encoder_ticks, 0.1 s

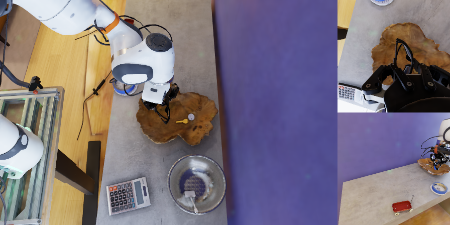R joints 41 23 -23 -133 16 152 70, 491 144 80, -2 -1 -100, 91 42 -2, 50. Camera 492 -321 937, 3 45 -89, 100 -7 0
2517,2305,1786,533,2235,3783,2848,50

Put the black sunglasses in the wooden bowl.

2488,2339,1816,546,2272,3817,2817,10
